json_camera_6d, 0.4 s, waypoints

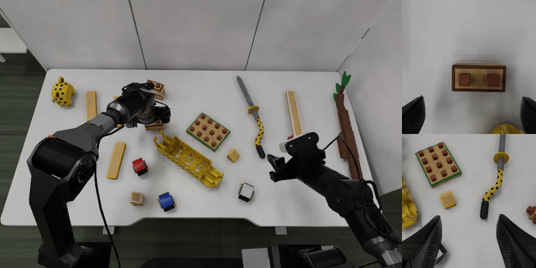R 208 54 688, -31 -27 91, 91 -36 21, 51. L -171 -42 881, -6 23 97, 99 -13 9, 87. Camera 856, 2 -43 -90
{"right": {"position": [0.208, 0.054, 0.688], "rotation": [-0.277, -0.891, -0.359, 0.908, -0.364, 0.206], "gripper": 0.051}, "left": {"position": [-0.171, -0.042, 0.881], "rotation": [-0.144, -0.965, 0.217, 0.988, -0.128, 0.090], "gripper": 0.087}}

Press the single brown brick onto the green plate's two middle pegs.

{"right": {"position": [0.209, 0.054, 0.687], "rotation": [-0.277, -0.891, -0.358, 0.908, -0.365, 0.206], "gripper": 0.051}, "left": {"position": [-0.170, -0.050, 0.877], "rotation": [-0.135, -0.972, 0.193, 0.989, -0.121, 0.082], "gripper": 0.088}}
